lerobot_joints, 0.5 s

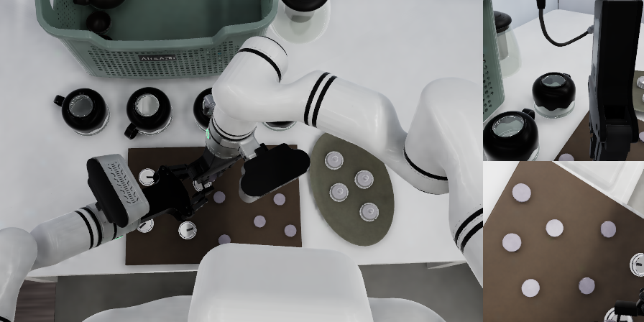R joints 78 119 -131 -46 -106 -71 28, 285 61 86, -11 20 -97, -47 85 23, 19. L joints 13 -111 107 86 99 50 -92, 272 80 77, 40 -71 -58, -87 -49 -1, 23. Camera 71 21 1014, 24 -1 -97, -4 -100 0
{"right_j1.pos": 78.1, "right_j2.pos": 118.8, "right_j3.pos": -131.3, "right_j4.pos": -45.8, "right_j5.pos": -105.5, "right_j6.pos": -70.9, "right_j7.pos": 28.5, "right_grip.pos": 32, "left_j1.pos": 13.3, "left_j2.pos": -110.9, "left_j3.pos": 107.1, "left_j4.pos": 86.2, "left_j5.pos": 98.8, "left_j6.pos": 50.4, "left_j7.pos": -91.6, "left_grip.pos": 40}

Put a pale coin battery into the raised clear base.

{"right_j1.pos": 81.5, "right_j2.pos": 119.5, "right_j3.pos": -135.6, "right_j4.pos": -44.0, "right_j5.pos": -100.8, "right_j6.pos": -68.0, "right_j7.pos": 30.0, "right_grip.pos": 22, "left_j1.pos": 13.3, "left_j2.pos": -110.9, "left_j3.pos": 107.1, "left_j4.pos": 86.2, "left_j5.pos": 98.8, "left_j6.pos": 50.4, "left_j7.pos": -91.6, "left_grip.pos": 29}
